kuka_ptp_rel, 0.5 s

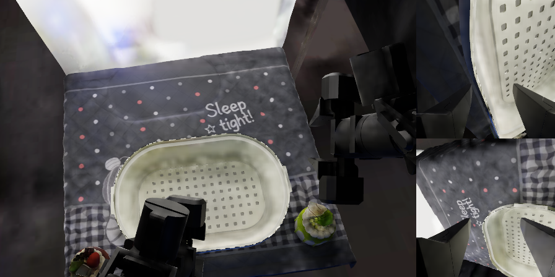R joints 8 97 83 -49 -9 110, 406 -165 154, 42 22 -88, -90 21 -38, 52. L joints -29 87 46 -17 12 -103, 293 45 51, 34 -44 -83, 85 -22 47, 42. Camera 168 53 691, 45 -8 -89, -17 -99 0

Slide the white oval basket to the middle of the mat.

R: GRIP(52.3)
L: PTP_REL {A1 -0.05, A2 1.77, A3 -0.87, A4 2.80, A5 -0.21, A6 -0.93}
L: GRIP(0.9)
